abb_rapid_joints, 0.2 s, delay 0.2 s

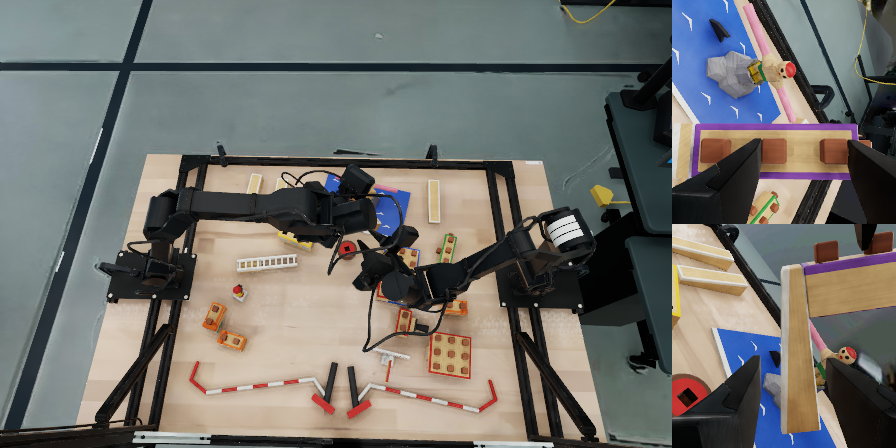R joints 14 102 47 24 67 -13, 68 -50 156, 82 54 -20, 52 -54 66, 33. L joints 2 112 106 -54 -42 -130, 123 -11 243, 68 -35 -64, 48 -45 75, 45. Camera -307 13 1034, 42 1 -91, 2 -100 0
T_ROB_R: MoveAbsJ [13.9,101.9,46.7,24.3,66.9,-13.3], vmax, fine, tool0;
T_ROB_R: g_MoveTo 32.7;
T_ROB_L: MoveAbsJ [2.0,112.3,106.5,-54.5,-42.5,-129.7], vmax, fine, tool0;
T_ROB_L: g_MoveTo 45.2;

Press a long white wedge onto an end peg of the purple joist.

T_ROB_R: MoveAbsJ [18.0,94.7,49.5,0.7,64.3,-13.1], vmax, fine, tool0;
T_ROB_L: MoveAbsJ [2.0,112.1,106.5,-54.1,-42.9,-130.0], vmax, fine, tool0;
T_ROB_L: g_MoveTo 0.0;
